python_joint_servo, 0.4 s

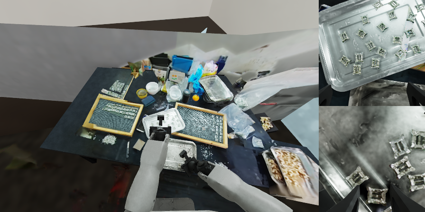R joints 1 -38 51 91 -33 -34 -2, 356 -109 16, 30 35 -89, 65 -76 -8, 37. L joints -3 -4 -17 -89 14 50 -23, 547 45 137, 56 -3 -83, -4 -100 0, 89. Torso joints -100. Base. Camera 160 62 943, 59 -1 -81, -1 -100 1
right.servo_j([0.011, -0.669, 0.887, 1.594, -0.569, -0.601, -0.037])
right.gripper.move(0.037)
left.servo_j([-0.056, -0.065, -0.294, -1.547, 0.249, 0.873, -0.399])
left.gripper.move(0.089)
torso.move(-0.100)
base.move(0.000, 0.000, 0.000)

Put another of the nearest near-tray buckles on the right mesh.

right.servo_j([0.010, -0.670, 0.886, 1.590, -0.569, -0.597, -0.037])
right.gripper.move(0.017)
base.move(0.000, 0.000, 0.001)
